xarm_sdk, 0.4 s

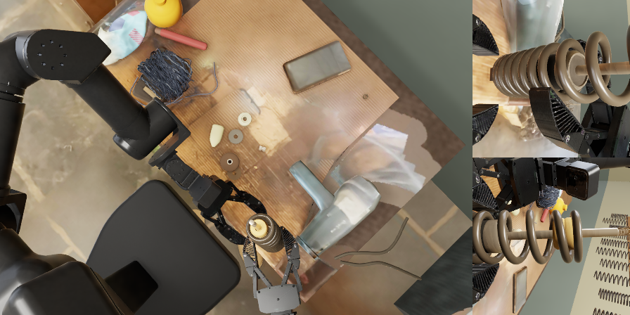R 344 -125 140, 54 81 -23, 84 -52 16, 59. L 330 -106 56, 13 -92 -38, -99 -15 1, 56. Camera 347 -32 1061, 6 7 -100, 73 -68 0
right.set_servo_cartesian([344.4, -125.4, 139.8, 145.3, -74.1, 91.9])
right.set_gripper_position(479)
left.set_servo_cartesian([329.9, -106.2, 56.5, 178.1, -67.8, -79.7])
left.set_gripper_position(452)

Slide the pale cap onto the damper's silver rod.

right.set_servo_cartesian([345.7, -119.3, 138.8, 143.6, -70.5, 93.2])
right.set_gripper_position(144)
left.set_servo_cartesian([335.3, -105.2, 58.7, 179.2, -67.8, -80.3])
left.set_gripper_position(453)
